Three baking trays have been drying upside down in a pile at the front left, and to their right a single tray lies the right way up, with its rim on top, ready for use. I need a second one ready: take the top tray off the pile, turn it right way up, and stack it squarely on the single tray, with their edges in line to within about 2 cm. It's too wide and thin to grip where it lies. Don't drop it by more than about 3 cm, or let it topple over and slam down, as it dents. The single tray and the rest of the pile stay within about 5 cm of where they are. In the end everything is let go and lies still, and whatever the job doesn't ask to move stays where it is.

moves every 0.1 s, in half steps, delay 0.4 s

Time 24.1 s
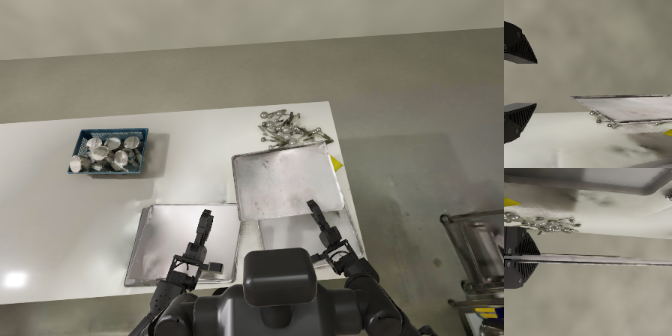C562 R560772344459502591500400502003e620736215 L457757333524507597499600493050e399722202

R532534438494496497498 L492512499
R521524457 L492512499
R511510480 L492512499
R505504493 L494512501
L494512501
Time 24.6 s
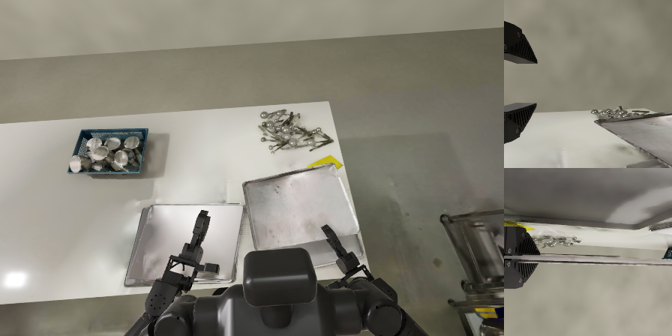C562 R571782323455505589499400505003e626723208 L456756333524507597499600493050e398720201

L492512499
L492512499
L492512499
L492512501
L492512501
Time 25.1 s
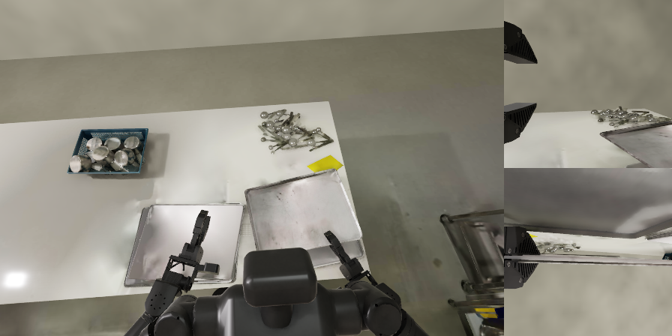C562 R573784320455506589498400506003e626720207 L456756333524507597499600493050e398720201

L492512501
L492512499
L492512499
L496508499
L496508499
L496508499
L496508499
L496506499
L496506499
L496506499
L496506499
L496506499
L496504499
L496504499
L498504500
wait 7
R503506492
R506510485
R515522466496500499498
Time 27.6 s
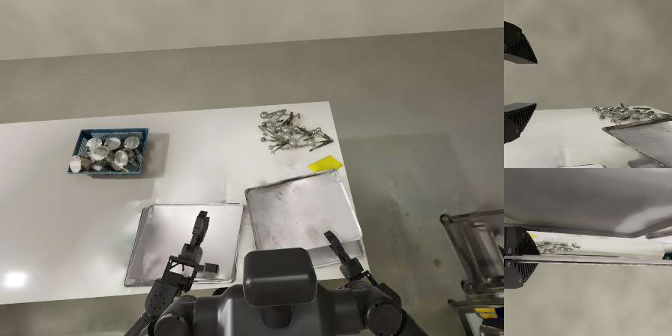C562 R573783320455506589499400506003e626720207 L455758333524508597498600492050e398719201

R522528451
R530538440494500499498
R532542436492500497498
R529544446494500497498
R523542457496502499498
R512538476
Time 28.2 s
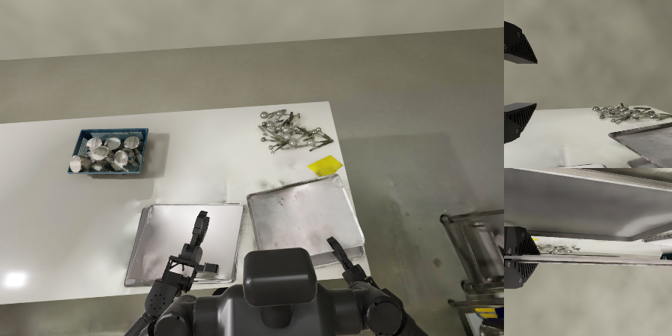C562 R577787312455506589499400506003e626718205 L455758333524508597498600492050e398719201

R504534488
R500522498
R500516500
R500508500
R500506498
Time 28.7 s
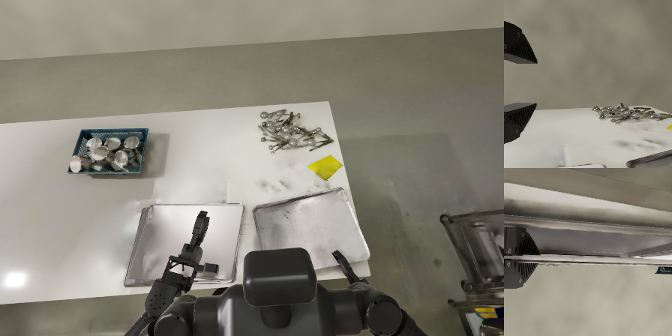C562 R581796303455509589499400509003e625718204 L455758333524508597498600492050e398719201

R500504498
hold
hold
hold
hold
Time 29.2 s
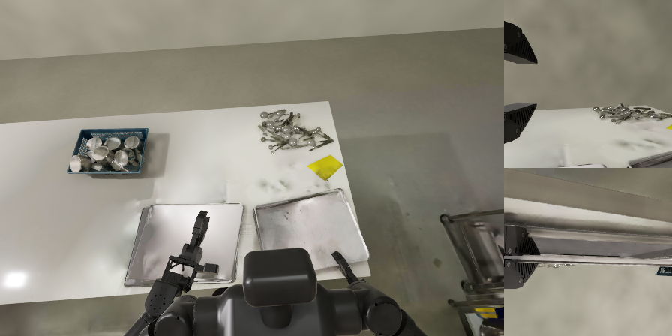C562 R581798303455509589499400509003e625719205 L455758333524508597498600492050e398719201

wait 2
R500494500494500499518
R500488500490500498518
R500488502479498495533
R500496502467498493524
R500494500479498495523
R499496496492498497513
R501504494496500497507
R501504496
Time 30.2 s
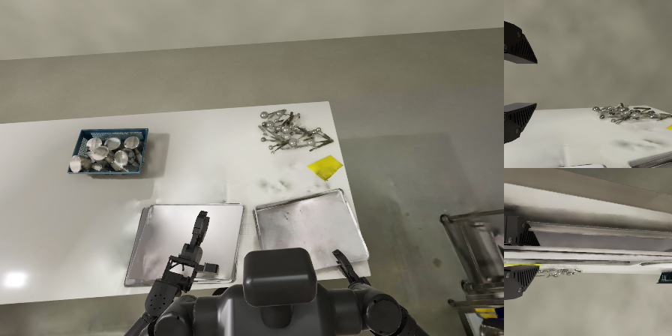C562 R581796304456523587496403524032e627714204 L455758333524508597498600492050e398719201

R502504498
R502506498
R502504498
R502504498
R502504498
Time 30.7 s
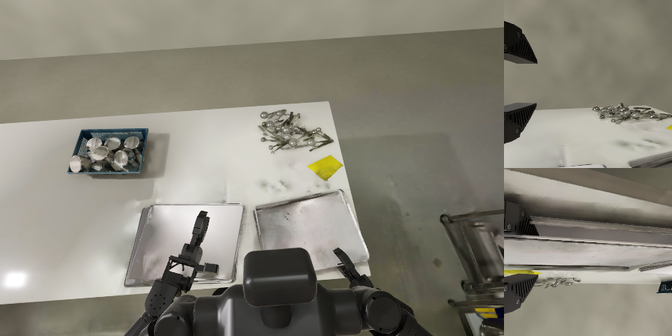C562 R581795304456526586495404526044e628710203 L455758333524508597498600492050e398719201

R502504498
R502504498
R502504498
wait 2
Re481512481
Re459522463
R504500503e446530457
R505498505e443532461
R505498505e442534467
R507498507e442536471
R507498507e439538476
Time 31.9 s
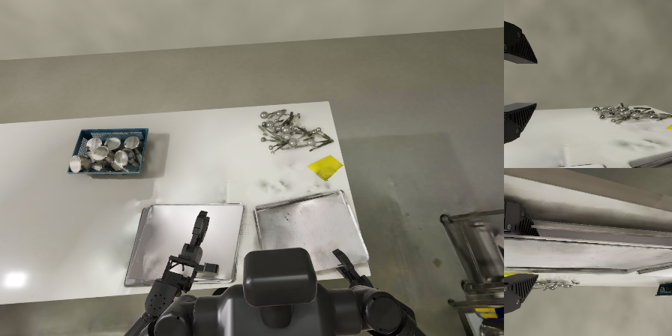C562 R580796303455527585494404527044e622712198 L455758333524508597498600492050e398719201

R507498505
R505498505
hold
hold
hold
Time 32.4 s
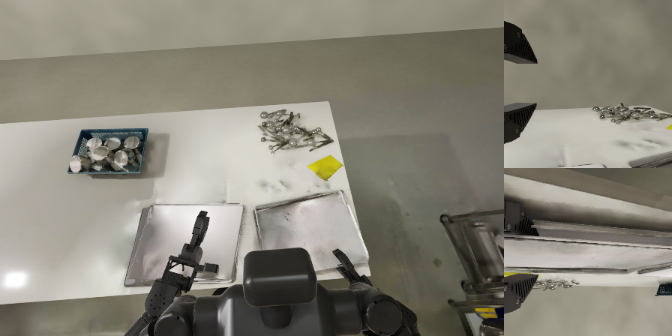C562 R581796303456526586495404527044e610719191 L455758333524508597498600492050e398719201

R500502502492500501500
R499504504486500500500
R500504502480498497500
R498508500475498494500
R498508500473498494500
R498508500472500496500
R499504492484500498500
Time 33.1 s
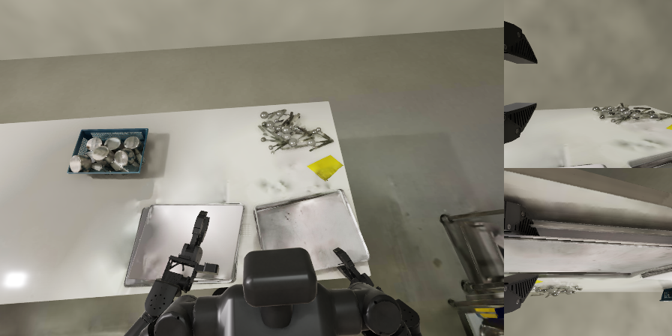C562 R581797304456535583494407536044e610718191 L455758333524508597498600492050e398719201

R501500482
R505500468
R507500459
R509502453
R512504451
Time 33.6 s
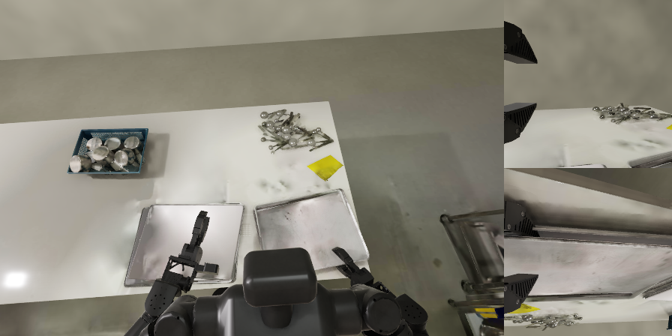C562 R581799303458550576491415551044e612713190 L455758333524508597498600492050e398719201

R512494451
R512486451e502452488
R509464453498500500512e502434488
R507450455498498500512
R505454466498498500513
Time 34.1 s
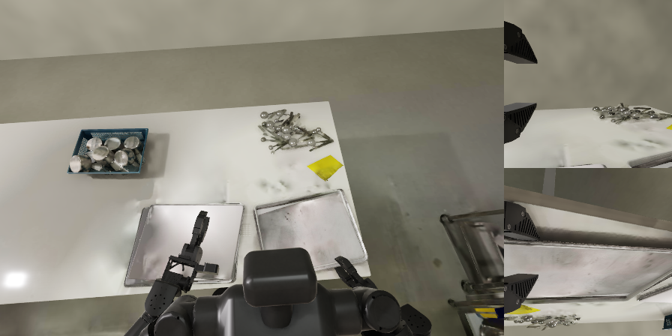C562 R583798292457550576491414551044e610706187 L455758333524508597498600492050e398719201

R506468475498500498508
R502482486500500500505
R499494494e508482503
Re511490506
hold
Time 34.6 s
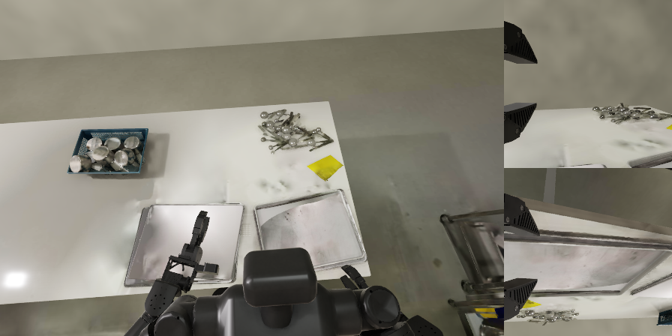C562 R585789284457550575490415551058e609694184 L455758333524508597498600492050e398719201

hold
hold
hold
hold
hold
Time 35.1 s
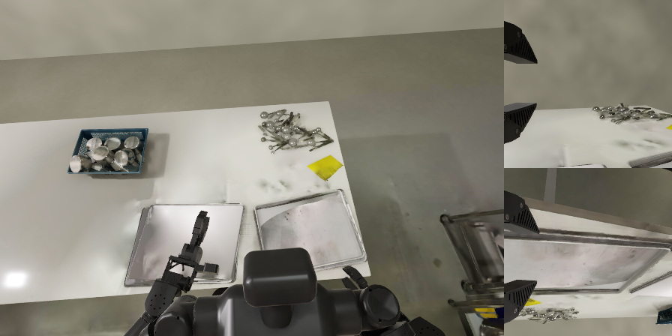C562 R585788283457550575490415551060e609691184 L455758333524508597498600492050e398719201

hold
hold
hold
hold
hold
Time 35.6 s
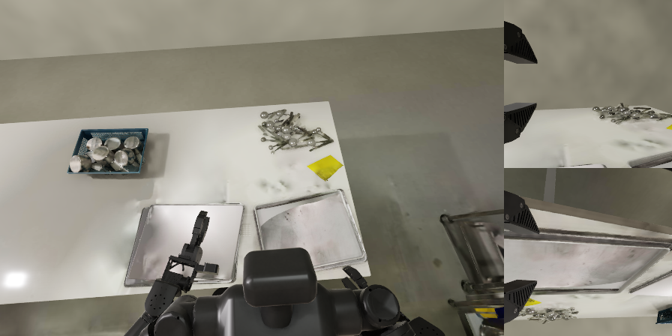C562 R585788283457550575490415551060e610691185 L455758333524508597498600492050e398719201

hold
hold
hold
hold
hold
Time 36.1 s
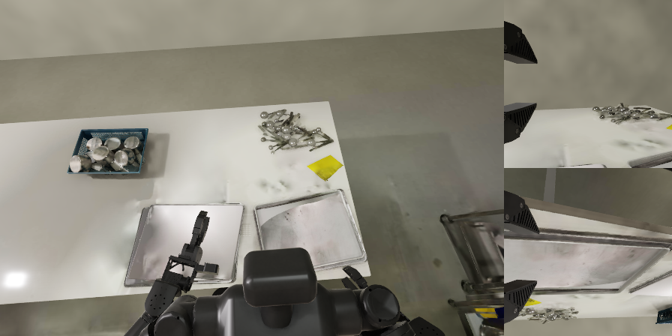C562 R585788283457550575490415551060e610691185 L455758333524508597498600492050e398719201

done
